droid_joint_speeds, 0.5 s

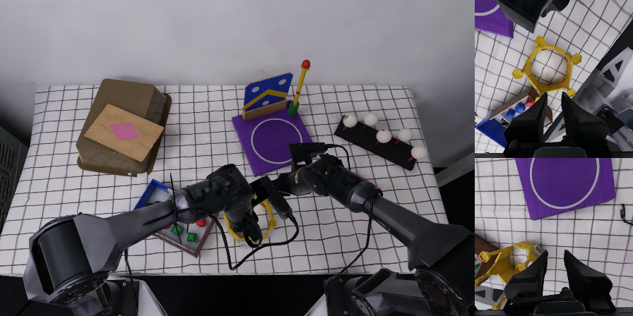R joints 32 86 -47 -2 40 27, 258 -143 99, 21 12 -97, 11 -99 -10, 26. L joints -60 99 -76 -4 64 0, 165 -21 135, -1 -11 -99, -85 -52 6, 23. Camera 0 3 850, 41 -2 -91, -1 -100 1

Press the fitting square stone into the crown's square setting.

[0.20, 0.05, -0.07, 0.01, 0.23, 0.11, 0.75, 0.22, -0.30, 0.40, 0.01, -0.15, -0.04, 0.69]
